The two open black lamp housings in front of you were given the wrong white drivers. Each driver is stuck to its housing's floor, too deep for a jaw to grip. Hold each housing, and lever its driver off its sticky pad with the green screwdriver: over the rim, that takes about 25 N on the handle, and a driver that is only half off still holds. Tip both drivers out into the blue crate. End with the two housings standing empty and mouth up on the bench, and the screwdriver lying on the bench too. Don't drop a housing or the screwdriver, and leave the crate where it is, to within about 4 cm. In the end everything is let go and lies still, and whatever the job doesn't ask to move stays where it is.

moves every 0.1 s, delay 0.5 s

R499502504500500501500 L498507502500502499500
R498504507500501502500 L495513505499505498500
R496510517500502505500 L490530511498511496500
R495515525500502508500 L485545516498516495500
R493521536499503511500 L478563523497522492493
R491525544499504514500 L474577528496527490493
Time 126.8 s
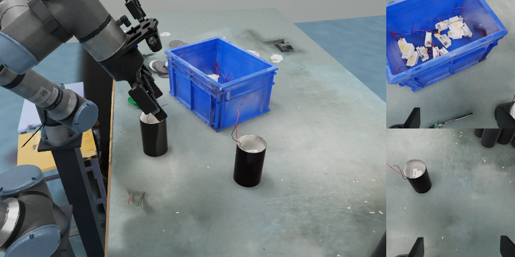C538 R481606401550586509517500402088 L455608545547588509517501401088

R489528550499505516500 L470586532496530488489
R488530554499505517500 L468591534495532487489
R488531555499505517500 L467594535495533487490
R487532557499505518500 L466596535495533486492
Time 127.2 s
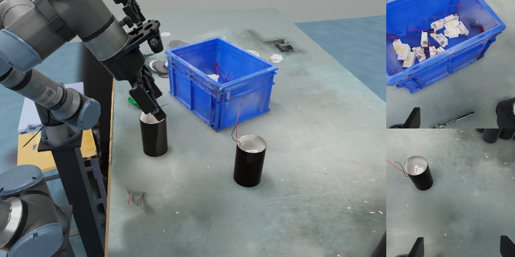C538 R480609405546588509516501401088 L452616548550586503507500400088

R487533560499506518500 L466596535495533486491
R486535562499506518500 L465597534495534486492
R485538568499506518493 L465597534495534487491
R484541572499506518493 L464598533495534487493
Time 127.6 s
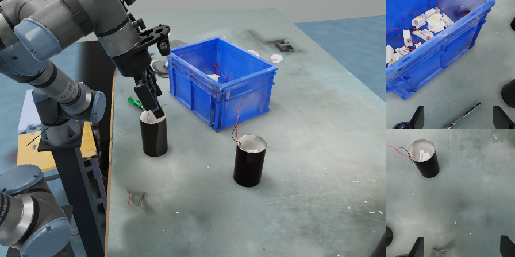C538 R478616417534594506512502401088 L445638556556582486481496402078

R482544579499506518485 L467592531495532488492
R481547584499506519485 L469585528495530489494
R481549588499505519483 L475569523496524491495
R481550591500505519484 L480554519497519493500
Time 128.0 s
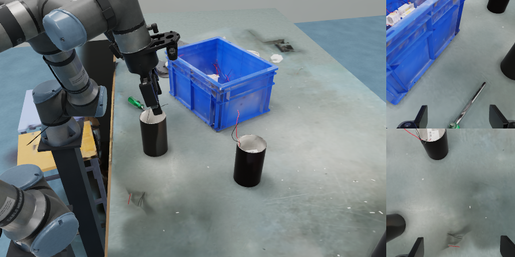C538 R475624432520598504507503400088 L436661565558574466454496412071

R480551592500505519483 L487536512498512495500
R480552593500506519484 L492522508499507497500
R480552593499506519483 L495512504500504498500
R480552593499506519485 L498506503
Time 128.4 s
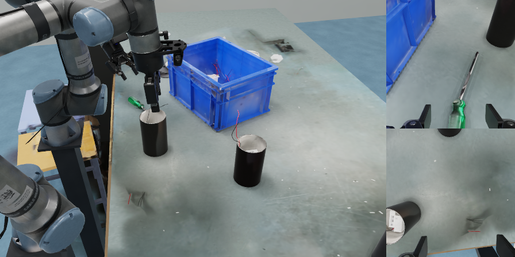C538 R471635451504600503501503400075 L429682572553567449432498427064

R481548586499505517485 L499502502
R483544579499505516487 L499501501
R486535563500504512491
R490527549500503510492
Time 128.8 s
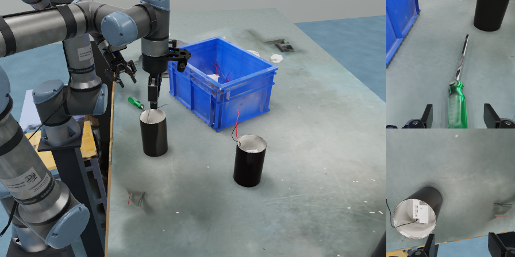C538 R466647473488599503496502400060 L426691575550564442425500434062

R493518533500502506500
R496510520500501504500
R498505511
R499502506
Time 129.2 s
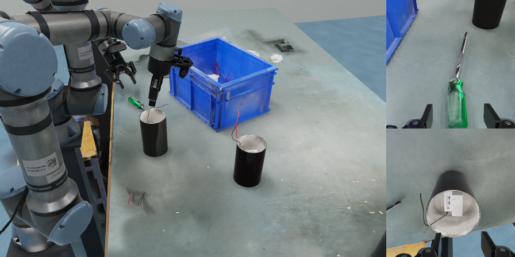C538 R462658491476597502492501400048 L426691575550564442424500435062

R500501504
R500500502
hold
hold
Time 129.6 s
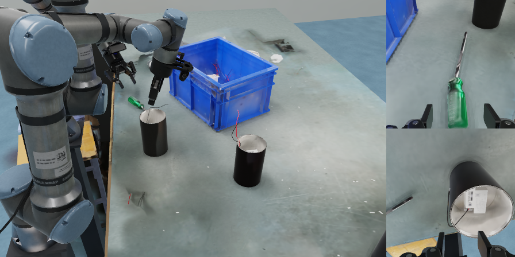C538 R460663500470595503490500400043 L425691575550564442424500435062

hold
hold
R500505501 L502504498
R500509501 L503507496
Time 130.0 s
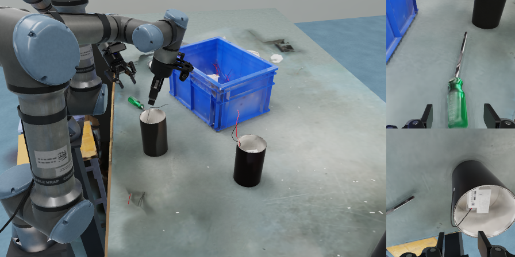C538 R460663501469595503490500400043 L425691575550564442424500435062

R501520502500500500495 L507516490
R501529503500499500495 L511523486
R501535503500499500490 L513529482499499500495
R500538502500499500490 L515533481499499500495
R500538501500499500490 L514533482499499500492
R500537500500500500491 L512532484500500500492
R500531499500500500493 L510530487500500500491
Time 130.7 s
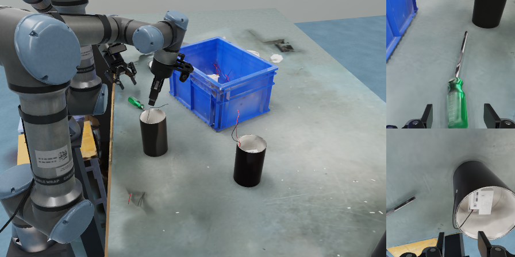C538 R460665501469595503490500400043 L426693574550565442424500435062

R500526499500500500494 L509528489500500500493
R500517499499500500471 L507523492500500500493
R500511499499500500472 L505518494500500500495
R500506499499500500473 L503512496500500500460
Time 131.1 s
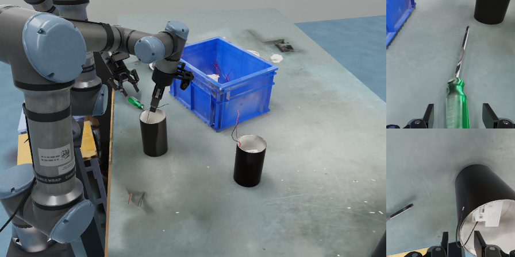C538 R460675502469595503491500400032 L430701570550564442425500434057

R499503499500500500474 L502508497500500500460
R500501499500500500486 L501505498500500500460
R500501499500500500493 L501503499500500500460
R499498498500500500493 L501502499500500500461
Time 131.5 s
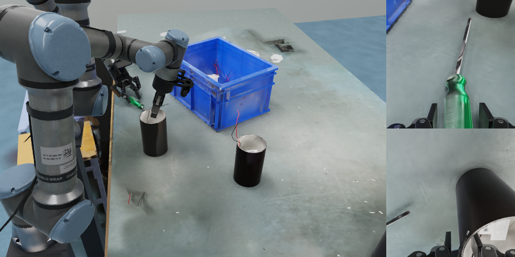C538 R460680502469595503491500400027 L431707568550565442425500434051

R500495498500500500493 L501502500500500500467
R500492498 L501492500500500500467
R500490498 L500482499500500500467
R500490499 L500472499
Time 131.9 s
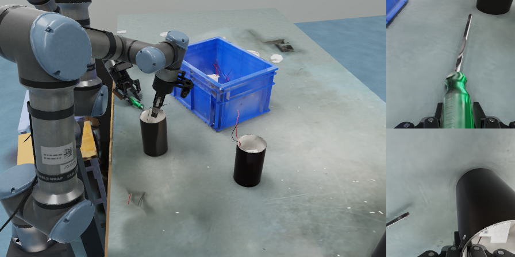C538 R460681502469595503491500400007 L432709567550565443425500434036

R500492500 L500465500
R500495500 L500471501
R500497500 L500480501
R501498500 L500488501
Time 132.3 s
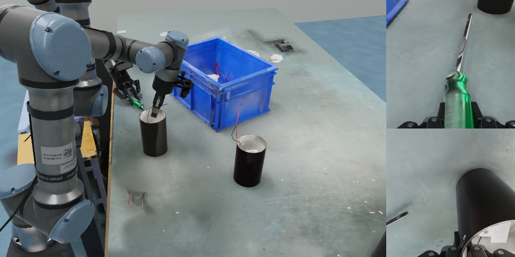C538 R460680502469595503491500400007 L432708567550565443425500434033

R501498500 L500494501
L500497501
hold
hold
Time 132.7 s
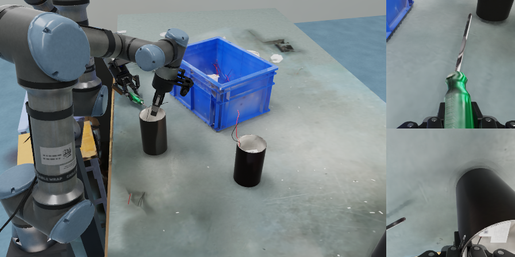C538 R460679502469595503491500400007 L432701567550565443425500434033

hold
hold
hold
R502501499500505500493 L501492498499498502490
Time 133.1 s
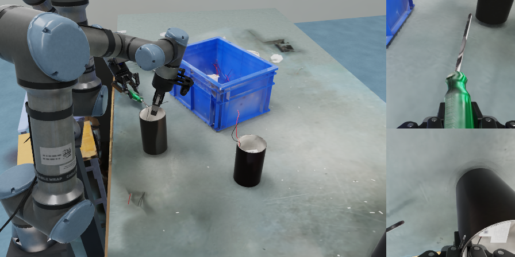C538 R460678502469595503491500400007 L432699567550565443425500434033

R504501499500511500493 L501483496498496505490
R509500498500525500493 L503460491497491511490
R512500497500537500493 L504441486496487516490
R516500495500549500493 L505423482494480525490
R519500493500556500493 L506411479493474531490
R519500491500561501493 L506404477491468539490
R519500488500563501493 L506400476489463545490
R517500485500565501493 L506401473488459549490
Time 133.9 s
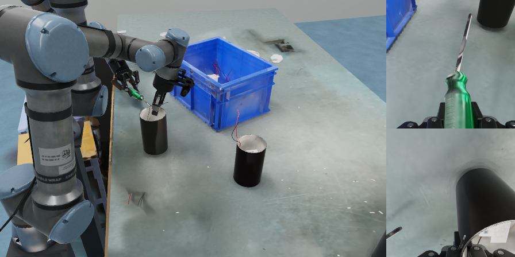C538 R461678502470595506482500402007 L432695566550566444427496432033

R516501483500565500493 L506402470488457551490
R514501480500565500493 L509411459488455553490
R511501479501565500493 L512419449488454554490
R508500480501559500493 L516429437488454556490
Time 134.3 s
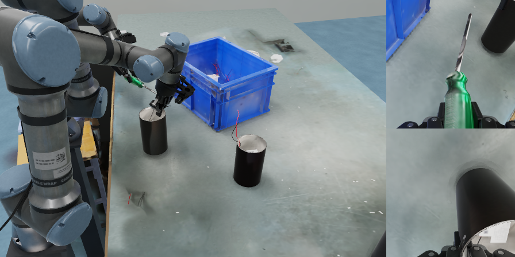C538 R466678500475595518441500419007 L434675562543574448446476420033

R505500482501553500493 L519435427488453557490
R503503486501539500493 L522439419487452559490
R502505490501527500493 L523441413487451561490
R501508494501515500493 L525442409487450562490
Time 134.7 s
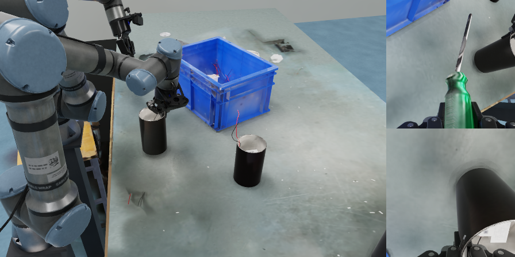C538 R470678496490595528405500468007 L436650554525584452496451413033

R500510497500508500493 L525441406486449564490
R500509499500504500493 L525445405487450562490
R499508500 L525448405487452560490
R499506500 L520463410489459551490
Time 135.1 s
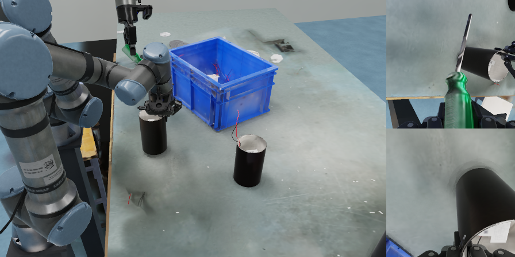C538 R472678492502595530400500505007 L439637541508586449540450423033

R499504500 L516478416491467542490
R499503500 L511494430494478529490
R499502500 L507506442496485520490
L504517459497491512490
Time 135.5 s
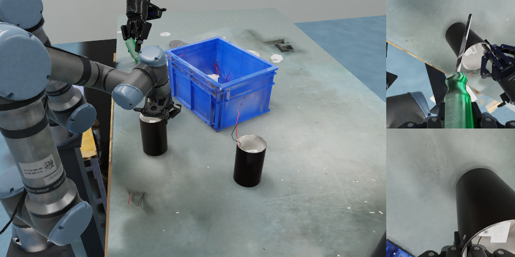C538 R472680491505595531401500515007 L446624519490578438586476456033

L502524472498495507490
L501530484499497504490
L501534491
L501531496
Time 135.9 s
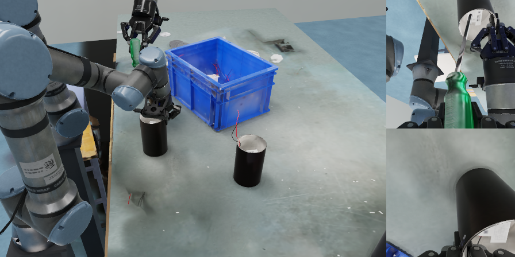C538 R472681491505595531401500515007 L449618502483569430598502479033

L501527498
L500519499
L500512499
L500507499
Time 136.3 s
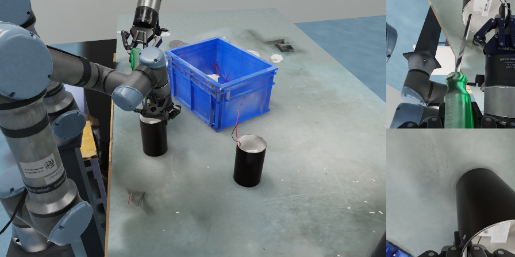C538 R472681491505595531401500515007 L450624494482566427598510485033

L500504499
L500502499
hold
hold
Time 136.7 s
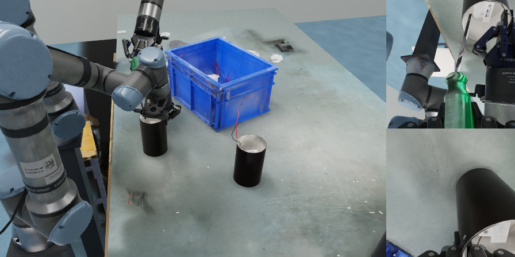C538 R472681491505595531401500515007 L450630493482566427598510485033

hold
hold
hold
hold
